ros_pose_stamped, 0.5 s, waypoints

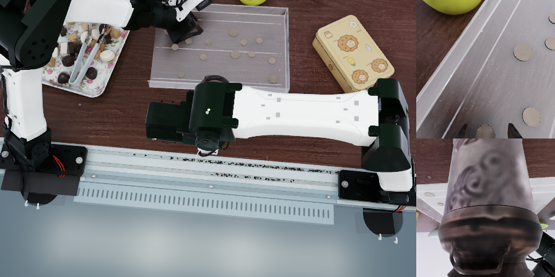R 133 6 162, 69 -2 -72, 4 100 0, 17. L 389 75 28, 35 -61 -72, -87 -50 1, 35. Camera -166 5 817, 30 1 -95, 9 -100 2
right_pose: {position: {x: 0.1325, y: 0.0064, z: 0.1617}, orientation: {x: 0.017, y: 0.928, z: -0.006, w: 0.371}}
right_gripper: {position: 0.0172}
left_pose: {position: {x: 0.3895, y: 0.0748, z: 0.0275}, orientation: {x: 0.803, y: -0.462, z: 0.325, w: 0.191}}
left_gripper: {position: 0.0348}

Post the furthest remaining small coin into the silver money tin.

right_pose: {position: {x: 0.1329, y: 0.0062, z: 0.1894}, orientation: {x: 0.029, y: 0.922, z: 0.028, w: 0.385}}
right_gripper: {position: 0.0124}
left_pose: {position: {x: 0.3894, y: 0.0748, z: 0.0271}, orientation: {x: 0.803, y: -0.462, z: 0.324, w: 0.191}}
left_gripper: {position: 0.0347}
